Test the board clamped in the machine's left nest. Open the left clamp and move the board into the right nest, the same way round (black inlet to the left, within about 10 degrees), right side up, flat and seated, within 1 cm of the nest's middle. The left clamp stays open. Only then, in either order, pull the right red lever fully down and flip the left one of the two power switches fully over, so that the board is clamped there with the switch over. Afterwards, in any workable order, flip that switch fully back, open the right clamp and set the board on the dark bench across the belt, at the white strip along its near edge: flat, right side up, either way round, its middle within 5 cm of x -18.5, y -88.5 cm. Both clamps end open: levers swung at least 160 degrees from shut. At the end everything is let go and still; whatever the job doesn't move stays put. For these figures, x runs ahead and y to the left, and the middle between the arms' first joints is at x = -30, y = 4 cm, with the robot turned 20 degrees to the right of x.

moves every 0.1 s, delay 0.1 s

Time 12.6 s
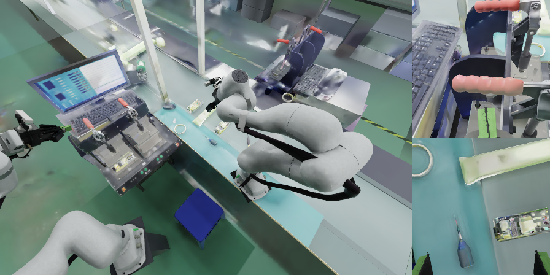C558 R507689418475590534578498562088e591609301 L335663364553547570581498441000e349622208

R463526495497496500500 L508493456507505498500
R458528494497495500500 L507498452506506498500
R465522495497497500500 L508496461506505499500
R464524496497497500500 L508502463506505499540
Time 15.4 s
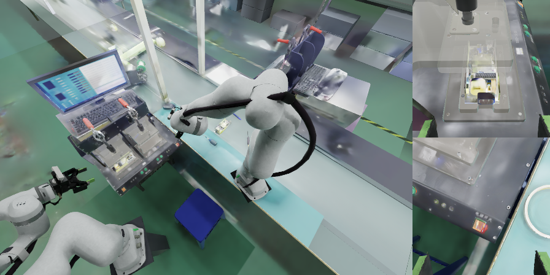C558 R452727400451586509525504597088e546596347 L339728334562545564573497431088e344639198

R476506493501488506500 L516522523505501500500
R474506490501486507500 L516527525505501500500
R478504493501489506500 L514518523506501499500
R476506492501486508500 L515518525507501498500
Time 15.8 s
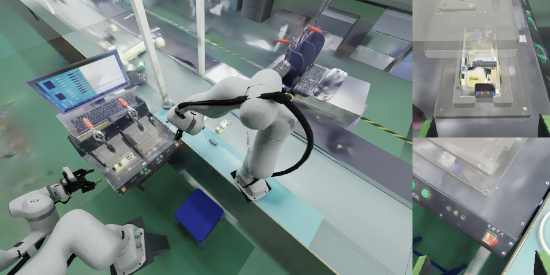C558 R447729397445584504512504599088e542597348 L342739337562548562572497431088e337642203

R473508490501483510500 L514519527507500498500
R470510487500479512500 L510511524507500498500
R469511489500478513500 L508502521507500497500
R470511491499479513500 L505492518507500497500
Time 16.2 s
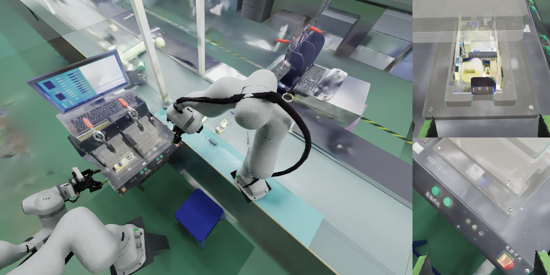C558 R442731392439579493495504600088e539599349 L345747340562548562572497430088e332646206

R470511491498479514500 L502488515507500498500
R472511491497479514500 L501488513506500498500
R472511491496479515500 L502488512506500498500
R474512492496479515500 L503488512506500498500
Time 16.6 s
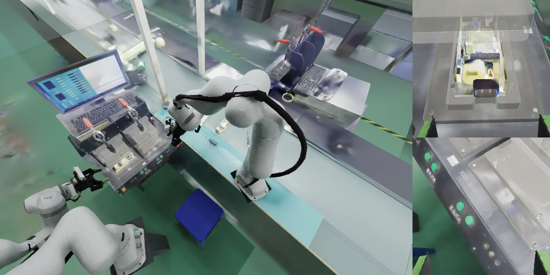C558 R434734386432569474468505595088e532602353 L345747342563546563572498430088e330648207

R476512492495479514500 L503489510505500498500
R478513491495478514500 L502491507504500499500
R480513491495478512500 L500494503
R484511495497483509500 L499497499
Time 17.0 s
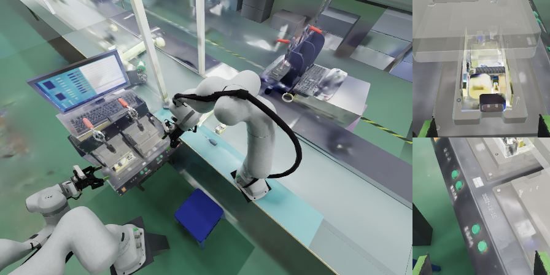C558 R429736382430558458451504587088e525606358 L346745345563542565571500430088e329652206

R486510497497485508500 L499499496
R488508496497486507500 L500500495
R489505495497487507500 L501500495
R490505496497488507500 L503501496
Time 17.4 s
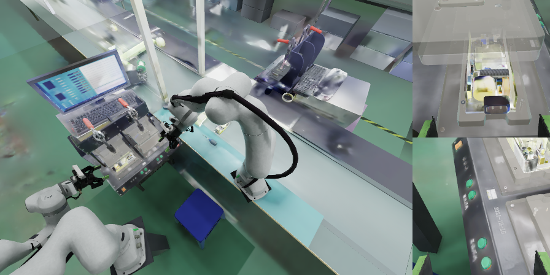C558 R426739379433551446439503579088e519611362 L345744345563542566572500431088e329653205

R493504499498491505500 L503501497
R493504498498491505500 L503501498
R493504497498491505500 L503501498
R493504496498490506500 L503502498
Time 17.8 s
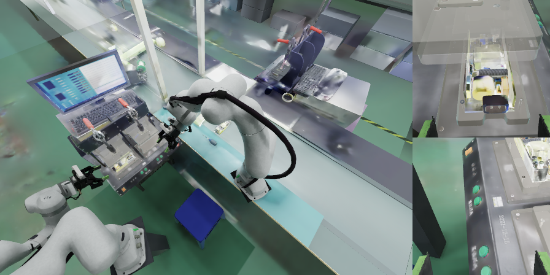C558 R424740378435546440433502574088e516615365 L345744345563541565572500430088e330653205

R494504497498491504500 L502502498
R496503500499494503500 L501502498
R497502501499496502500 L499502498
R499500501499497502500 L499502498
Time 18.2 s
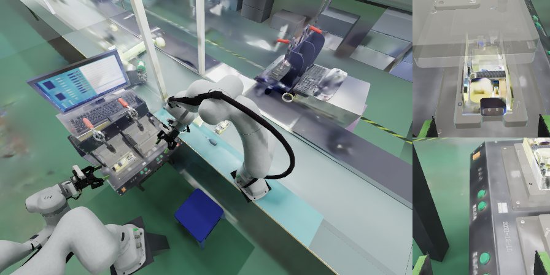C558 R423741377437543435428500570088e513618367 L346743345564541565571500430088e330652205

R499498501499497502500 L499502498
R500498501499497502500 L499502498
R499499502 L499502498
hold
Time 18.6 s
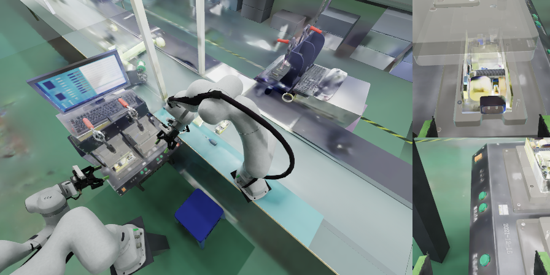C558 R423741377438542434427500568088e513618368 L346744344563542565571500430088e330652205

hold
hold
hold
hold
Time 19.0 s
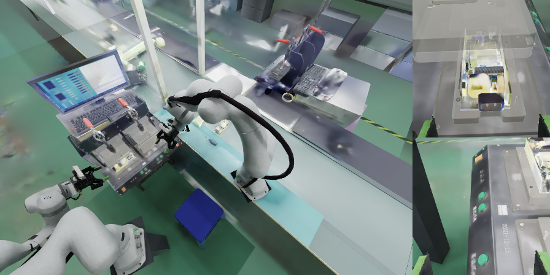C558 R422741377438541433427500568088e513619369 L346744344563543564571500430088e330651205

hold
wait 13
L506504508
L512508514500501499500
L517510520
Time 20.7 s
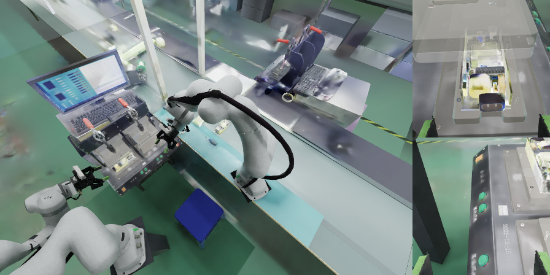C558 R422741377438541433426500568088e513619369 L346744344563543565571500430088e329651206

L520513523
L519513523
L518511522
L516509521501498496500
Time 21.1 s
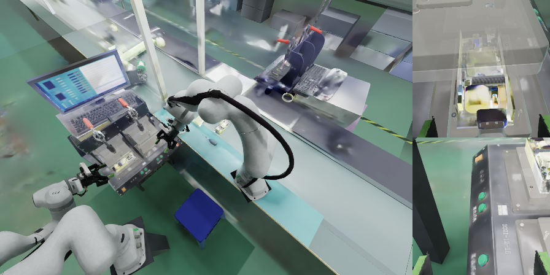C558 R422741377438541433427500568088e513619369 L351747349564545562570501428088e325652212

L515507520501498496500
L514507519501498496500
L513506518501498496500
L512506516501498495500
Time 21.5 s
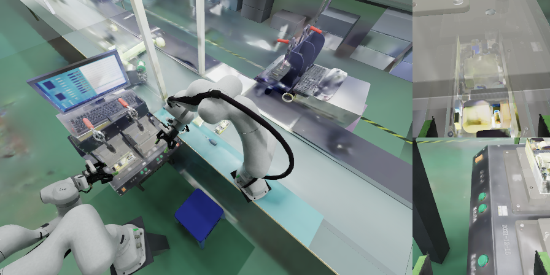C558 R422741377438542433426500568088e513619369 L356750353564546562569502428088e322654216

L510505514501497495500
L508504512501497495500
L506504511501497496500
L504503509501498496500
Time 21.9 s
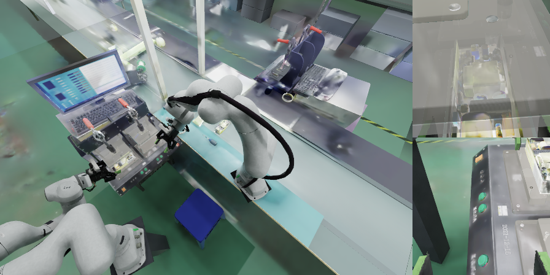C558 R422741377438542433426500568088e513619369 L358751356563545563570502428088e320656219

L503502507501498496500
L503502506500498496500
L502502505500498496500
L502502505500498496460
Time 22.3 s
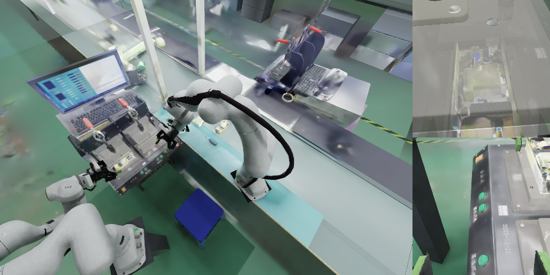C558 R422741377438542433426500568088e513619369 L359751356563545563570502428088e320657219

L502502505501498496460
L501501505501499497460
L499500505501499498460
L498500503500500499460
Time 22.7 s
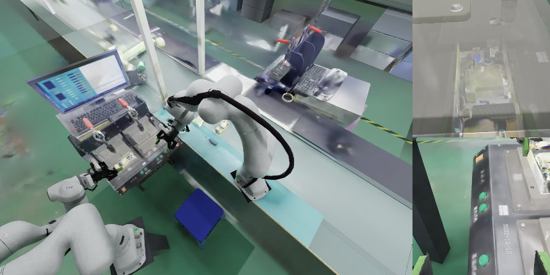C558 R422741377438542433426500568088e513619369 L359751357564543564571500430061e319659219

L498500502500500500460
L498500500500501500460
hold
hold
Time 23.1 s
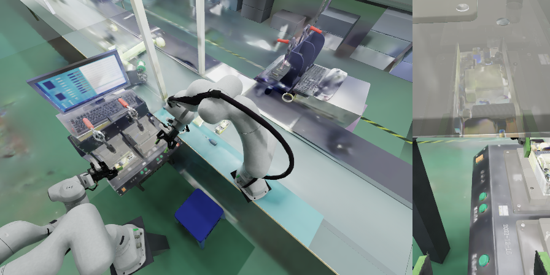C558 R422741377438542433426500568088e513619369 L359751358564542564571499430061e319660219

hold
hold
L499496499
L499493500
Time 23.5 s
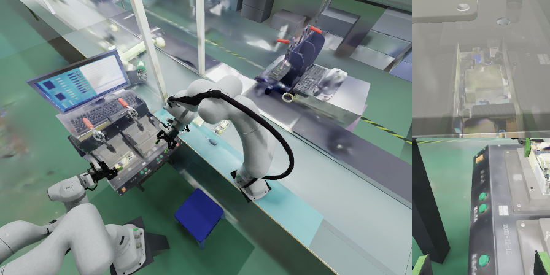C558 R422741377438542433426500568088e513619369 L359751358564542564571499429061e319660219

L499488500501499500490
L500484499502499499490
L500480499502499498490
L500478499503499498490
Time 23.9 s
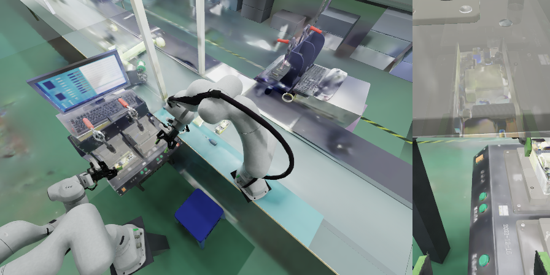C558 R422741377438542433426500568088e513619369 L359750358564542564571500429061e319660219

L501478497503499497490
L502480496503498497490
L503483496503498497490
L505484496503498497490
